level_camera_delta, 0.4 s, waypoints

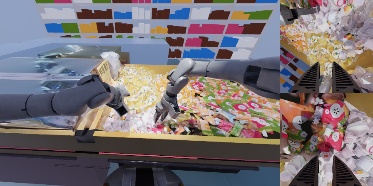R 126 566 531, -17 98 13, -90 -10 -42, 45. L -87 382 539, 13 60 79, -83 50 -25, 41. Base. Camera 610, 0 55 84, 100 0 0

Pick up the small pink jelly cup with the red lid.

R497521500500499500501 L500500500500500500501
